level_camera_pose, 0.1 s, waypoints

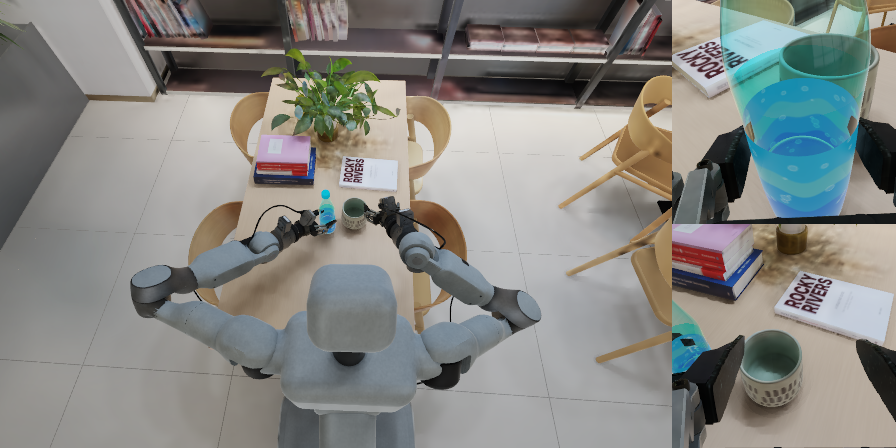R 115 1033 701, -27 49 83, 95 2 30, 75. L -42 1178 740, 70 38 61, 66 0 -75, 58. Camera 1271, -1 86 51, 100 2 0
R529758425473549583595502530075 L489795435570538561566500425058

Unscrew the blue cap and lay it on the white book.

R513756428479553582597500525067 L485796444568537563568500426017
